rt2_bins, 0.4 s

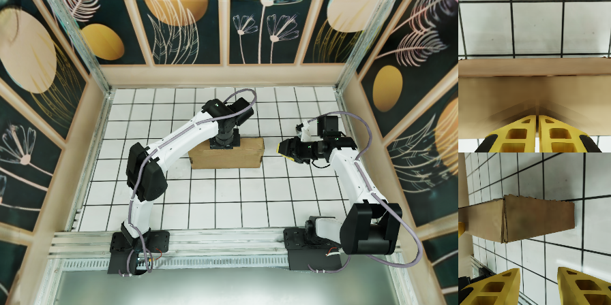R 270 -199 172, 33 66 -67, -2 -71 -71, 30. L 298 1 176, 22 -3 -98, -1 -100 2, 0. Camera -165 5 951, 49 -2 -87, -2 -100 1

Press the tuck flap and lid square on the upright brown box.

0 128 128 128 128 128 128 172 125 129 123 129 128 128 255
